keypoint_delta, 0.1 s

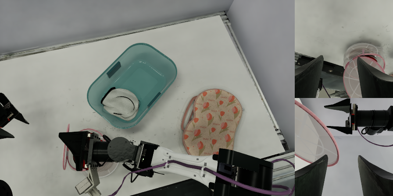R -232 566 73, -100 3 2, -3 -100 0, 50. L -420 616 112, 2 100 -1, 67 -1 74, 60. Camera 792, 0 94 33, 100 0 0

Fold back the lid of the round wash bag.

R447497498501502497499511497 L480450460481495532450494553
